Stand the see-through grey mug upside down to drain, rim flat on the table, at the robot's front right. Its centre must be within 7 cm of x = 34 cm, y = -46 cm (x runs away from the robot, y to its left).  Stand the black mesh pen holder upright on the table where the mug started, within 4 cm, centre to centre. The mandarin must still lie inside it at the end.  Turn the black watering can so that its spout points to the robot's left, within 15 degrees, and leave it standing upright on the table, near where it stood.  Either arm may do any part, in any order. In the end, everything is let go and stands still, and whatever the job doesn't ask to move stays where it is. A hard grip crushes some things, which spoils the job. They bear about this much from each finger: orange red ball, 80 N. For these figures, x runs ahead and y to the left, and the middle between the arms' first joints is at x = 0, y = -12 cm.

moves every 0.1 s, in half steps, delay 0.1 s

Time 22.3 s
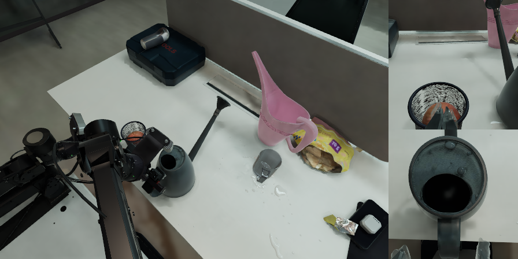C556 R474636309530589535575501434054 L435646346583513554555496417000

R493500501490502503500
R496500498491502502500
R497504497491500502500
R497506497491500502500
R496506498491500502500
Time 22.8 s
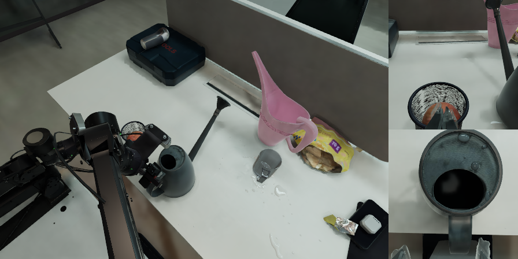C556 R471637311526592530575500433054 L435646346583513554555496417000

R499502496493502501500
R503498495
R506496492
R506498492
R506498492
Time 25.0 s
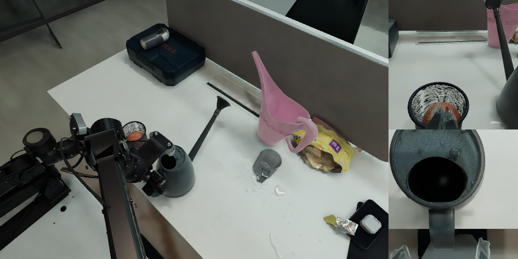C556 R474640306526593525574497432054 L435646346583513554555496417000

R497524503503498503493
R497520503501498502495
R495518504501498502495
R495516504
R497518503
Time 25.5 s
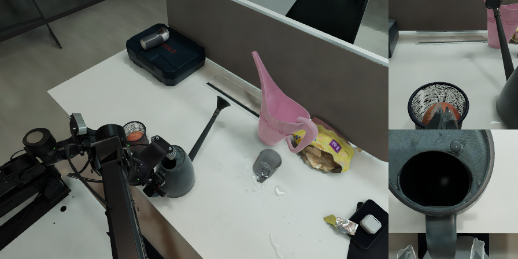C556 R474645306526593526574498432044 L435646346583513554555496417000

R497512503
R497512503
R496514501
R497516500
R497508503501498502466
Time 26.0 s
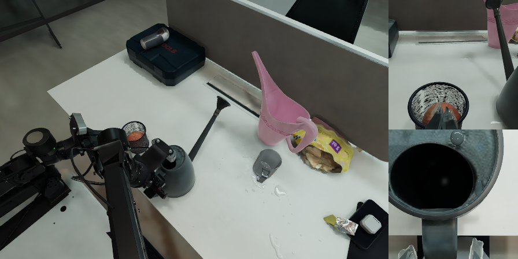C556 R474648306526593526574498433043 L435646346583513554555496417000

R497502503501498502466
R497500503501500502480
R498500501500500500484
R498500501500498500484
R498500501500498500484
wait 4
R509488498500484500490
R520474493500470500490
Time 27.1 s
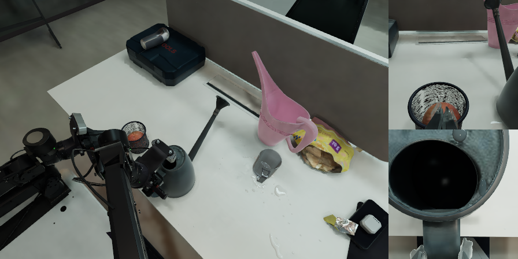C556 R474649306526593526575498434027 L435646346583513554555496417000

R529476494501460502490
R534486497503456500490
R531496500502456499490
R530496501503454500490
R531494506504454499490
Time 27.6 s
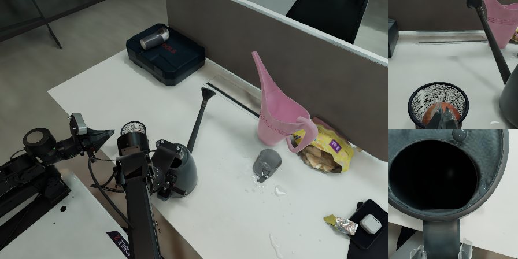C556 R481646304516594531591498459027 L435646346583513554555496417000

R530494508506454501490
R530496511504454502490
R530496511504454502490
R529494513504452502490
R527494514504452502490
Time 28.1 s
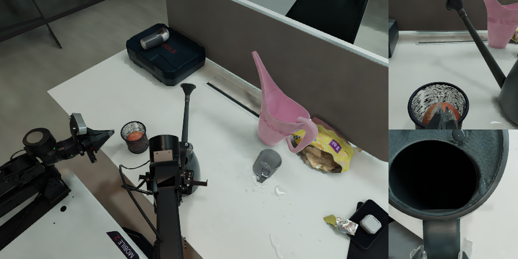C556 R490646304504594533600499492027 L435646346583513554555496417000

R527494517505452503490
R525494518505452503490
R526492522505452503490
R524494522504452505490
R522496520504452505490
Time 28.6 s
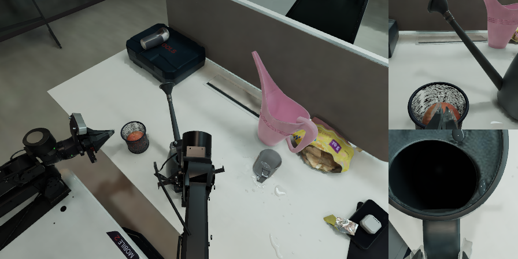C556 R499646307492594533597499526027 L435646346583513554555496417000

R519498520502450506490
R515500521502452506490
R511504519502458506490
R503502513501470507490
R499502511502474509490
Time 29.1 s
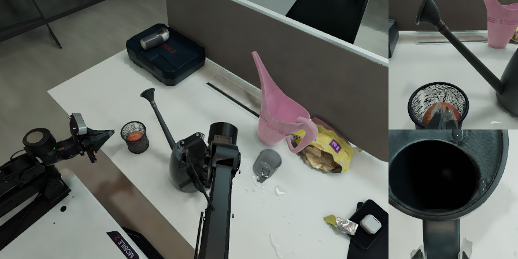C556 R507647311483594528584499555027 L435646346583513554555496417000

R496502511502478509490
R496504511502480509490
R492504506501484510490
R494506505499484508490
R494510505499484508490
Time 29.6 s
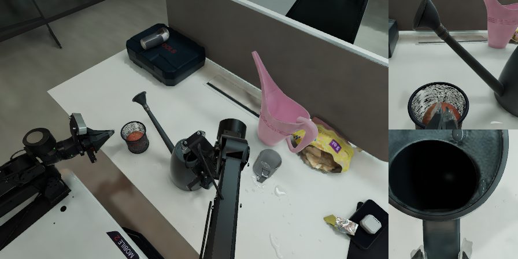C556 R509648313479594527575498566027 L435646346583513554555496417000

R494512505498484507490
R491510502496490508490
R489508496496494508490
R488506495496498508490
R488506495495498507490
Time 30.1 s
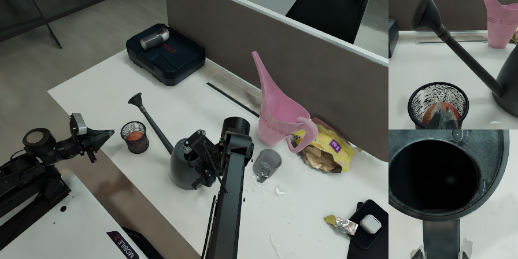C556 R510649315476594526570498571027 L435646346583513554555496417000

R488506495495498507490
R488506495495498507490
R489504493498498507490
R491504495497498505490
R491504495497498505490
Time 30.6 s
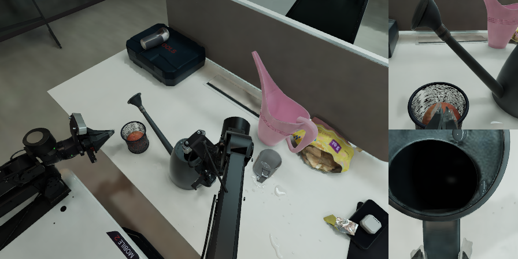C556 R510649315476594526570499572027 L435646346583513554555496417000

R491502495
R490502498
R493502498
R496502498
R496502498
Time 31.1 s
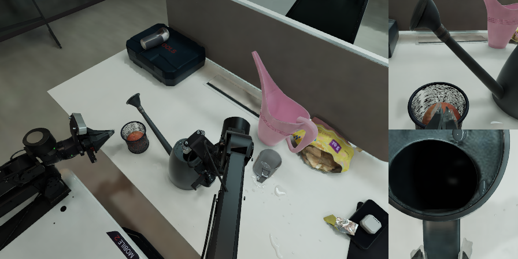C556 R509649315474593525569500572027 L435646346583513554555496417000

R500500500498500501521 L506496498502500506514
R504498502498500501521 L512494498502500512509
R511496504502502496518 L516492500503498516510
R519490510508502491505 L515492503503498516500
R527464511510512494500 L514490504503498516509
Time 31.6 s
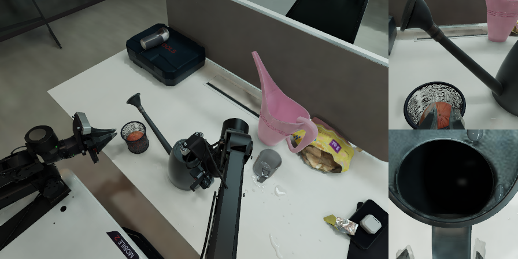C556 R507650313469593520569507573048 L437645345582519554554500416011

R536436509513522497500 L513492503503498516508
R560432510514532498500 L514496501504498517511
R579446507514538498500 L516502500503498519508
R590474511513540497500 L514504501503498519511
R592486520515542493500 L513504500503498519507
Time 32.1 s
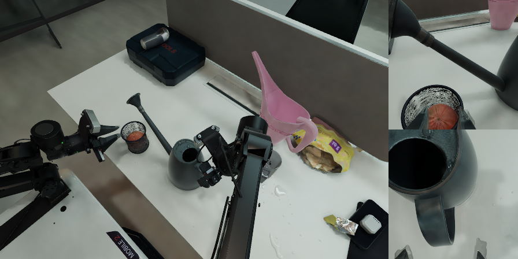C556 R515642313469590530580508559049 L441643345579528554554509416026

R591494528516542492500 L511506501501498520510
R594496531516544492500 L511508501501498520507
R595496533518548490496 L511508501501498520510
R593498534518548487500 L510508499503500519507
R591496534517550486500 L507510502503500519506
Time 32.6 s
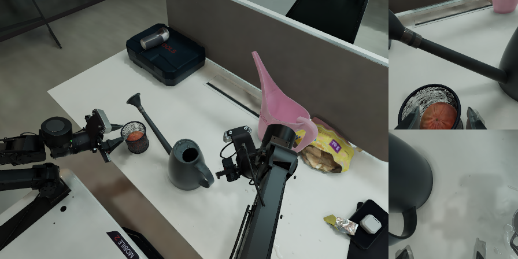C556 R531645317479588543595507531047 L445644345575539554552517416041

R589492535518550485500 L506512501503500519500
R585490533518550485500 L504514499501498520500
R582488530518548485500 L503512500503498519500
R562482521514534486500 L498510501503498513500
R558480519514532486500 L498510501503500513500
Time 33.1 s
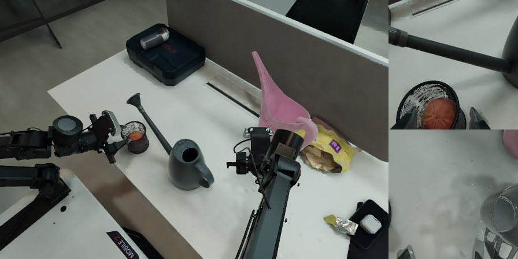C556 R544649322496585553600505501046 L447646345569548555549525416044

R557482518514532486500 L498510501502500514500
R554482515511530485500 L498508501500500513500
R551478515513528487500 L497508500500498513500
R548480514513526487500 L497508500502498512500
R547482513511526485500 L496510501502498512500
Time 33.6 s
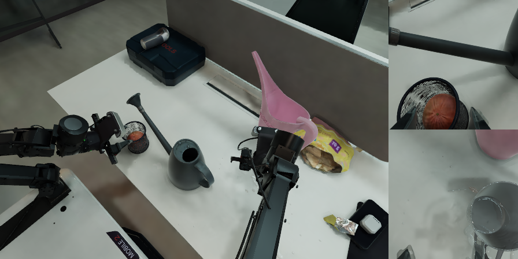C556 R549651324505583556599505485046 L448647345565553555546530417044

R544480513511522485500 L494508502502498509500
R540482511511522485500 L496508501501500510500
R537486510511522488500 L496508501502500512500
R537486510511524488500 L494510499500500513500
R535476510511518485500 L494508499501500510500
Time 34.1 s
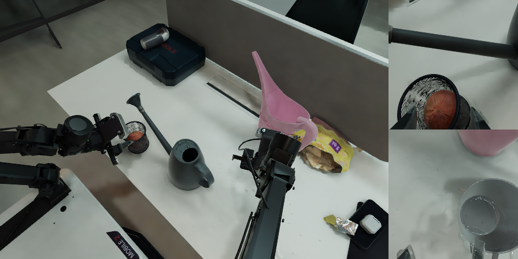C556 R552653325511582557596505473046 L448649345561557555544533417044

R532474510508514485500 L494504499
R530470508508510485500 L496502501
R529468507508508485500 L496502501
R529468507508508485500 L496502501
R529470507508508485500 L496502501
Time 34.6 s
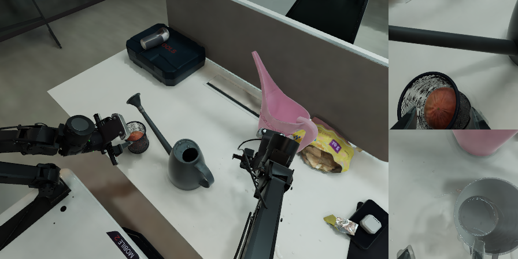C556 R553654325514581557595504470046 L447649345560558555543535417044

R524474506507506489500
R515484503505504493500
R508492501
R503496500
hold
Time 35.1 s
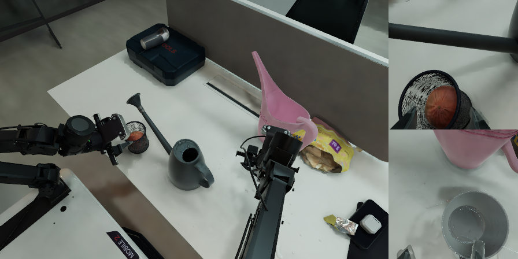C556 R556650326520578559594500467046 L447649345559559555543535417044

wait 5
R505518509 L511518507
R509536521 L522534513
R512548527498500501494 L526542515500498497496
R511552525498500501494 L527538514
R509540524500500500490 L524532514499500496490
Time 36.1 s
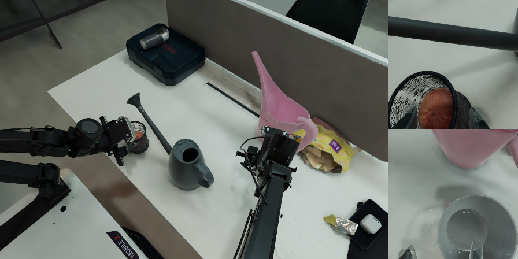C556 R557656329520578559594500467042 L450656347558559556543536417043

R509532524502500499493 L522530513500502497492
R507532520500500500491 L519526510500502497490
R507528520500500500494 L516524510500502497493
R505522519503500500493 L515520508499502496492
R504522517502500499495 L514520507500502497495
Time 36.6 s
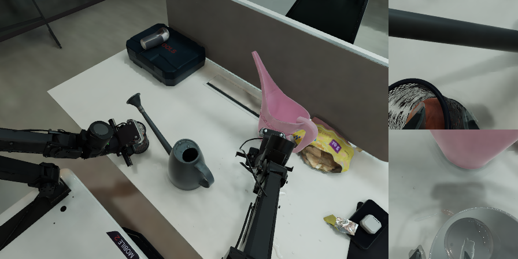C556 R559664333520578559594500467029 L453663350558559556544536417028

R502514512500500500472 L510512502500502497473
R499512506498500501474 L506504501500500497474
R498510501498500501488 L503502497499500498484
R498510501498500501488 L503502497499502498484
R498510501498500501488 L500502497499500498484
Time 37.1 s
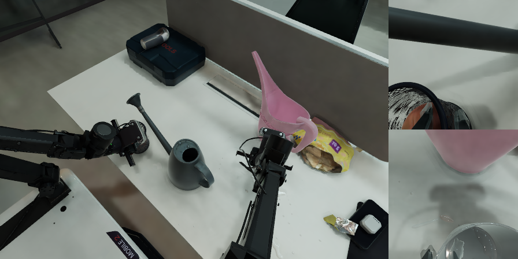C556 R560665334521578559594500466013 L455664351558558557544536418017

R496494498 L499488496
R496478495 L495472494
R494452490 L492446491
R494426487 L494422492
R496434493 L496442498
R499464498 L495474504
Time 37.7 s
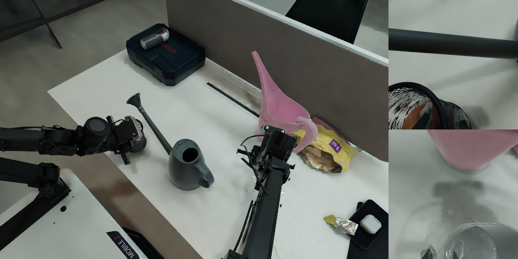C556 R559658333521579558594500466012 L453656349559559555543535417017

R497494497 L497494503
R499496498 L501490504
R500494500 L502486506
R500494500 L502486506
R500494500 L502488506
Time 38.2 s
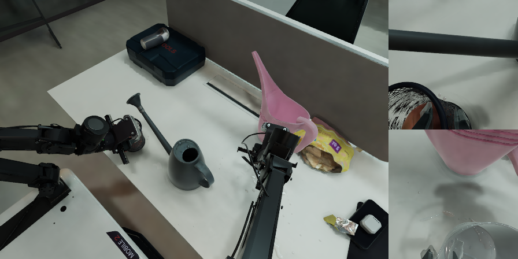C556 R559656332521579558594500466012 L452656348558560555543535417017

R500494500 L504490505
R500494500 L504492502
R500494500 L501494502
R500496500
hold
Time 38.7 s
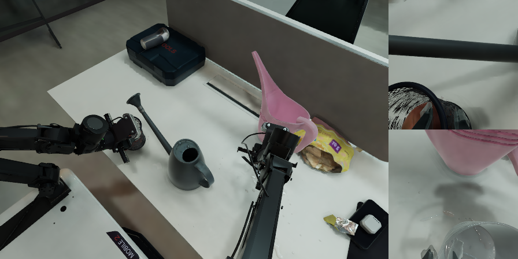C556 R559656332521579558594500466012 L453654349558559556544536417017

hold
hold
R502488490507502505490 L496488477500504500490
R505476481512506511490 L493474454500506500490
R507470474516508516490 L495458444498508501490
R507474474517510517490 L497454450498506504490
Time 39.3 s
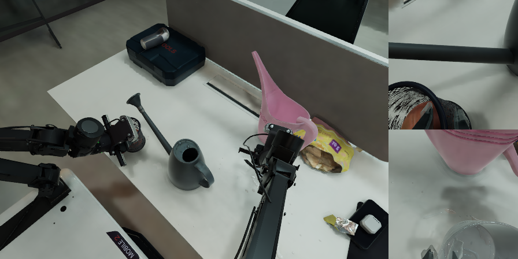C556 R559652330519577561593506465011 L453650343561557554541535416016

R504482473517508517490 L503450456498504504490
R504484473517508517490 L508448460498504504490
R503488479513506513490 L506460469499504506490
R503488479513506513490 L510462471499504506490
R504490476514506514490 L514458470501504507490
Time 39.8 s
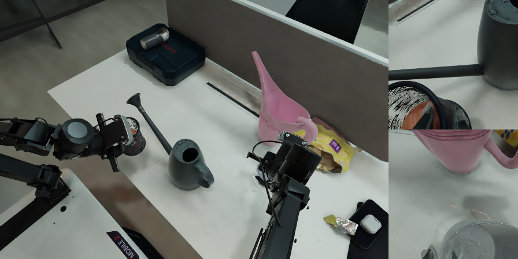C556 R560648323514571569589521460011 L456636333565557550536534413016

R503492482512506514490 L514466476501504504490
R506490479514506514490 L516464479501504504490
R502488475516508516490 L520462478504504507490
R504486468518508519490 L532452473502506506490
R506486469518510519490 L535452473501506504490
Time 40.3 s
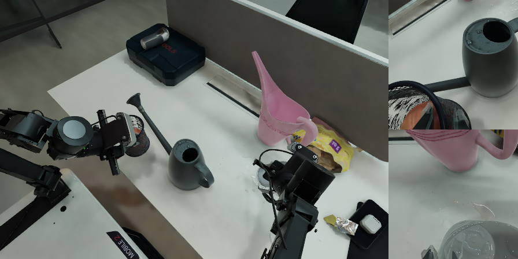C556 R561645316511565575584535457011 L463625326567557546531535412016

R504488471519508520490 L538456476501506504490
R504488471519508520490 L540460477502506506490
R504488471519508520490 L547464479502506506490
R504488471519508520490 L550466479502508506490
R503488472519508520490 L553470482502508506490
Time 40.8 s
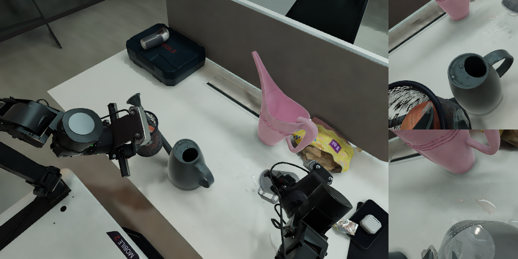C556 R563642308509556583573552457011 L475612320570557542527534410015

R504488473518508519490 L557474481502510506490
R504488473520508517490 L560482481502512506490
R504488473521508519490 L564486483502512506490
R502490475519508520490 L567490486501512504490
R504488476519506520490 L568494491501512504490
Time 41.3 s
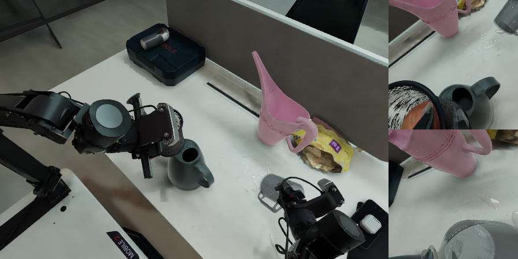C556 R564640300509545589561568459011 L491605316573557538520535408015

R504488476519506520490 L569500492501512504490
R502490475518508519490 L572504492501512504490
R502490475518508519490 L570512494501512504490
R504490476521508519490 L571516495501512504490
R505490478521508519490 L571520498500512503490
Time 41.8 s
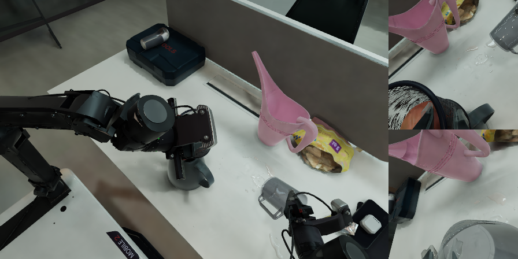C556 R565637293511534594547581466011 L509606314574558532513535407015

R503490479518506519490 L570524499501514502490
R503488479518506519490 L567528499501514502490
R505492478518508519490 L567530499500514500490
R503492479519508520490 L567534499500514500490
R503490479521508519490 L565536500500514500490
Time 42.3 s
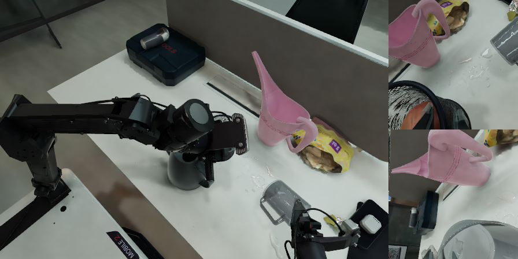C556 R566635288514522597532591475011 L525613315576560526504535407015

R503490479520508517490 L561540501500514500490
R503490479518508519490 L559540503499514498490
R505492481518508519490 L558544501499514498490
R505492481518508519490 L555546501499516498490
R505492481518510519490 L552548501499516498490
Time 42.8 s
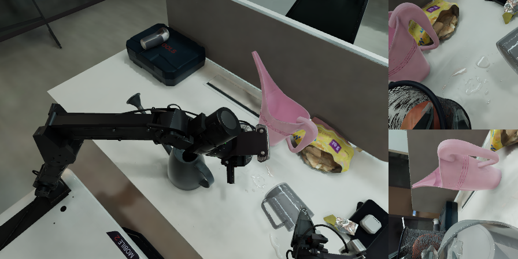C556 R567633283519510598516598487011 L540625316578560519496535406015

R505494481518510519490 L551550502500516497490
R506494482518510519490 L548550502500516497490
R509494482518510519490 L546552498500518497490
R510496484519512520490 L543552498499518498490
R510498481519512520490 L541554499500518497490
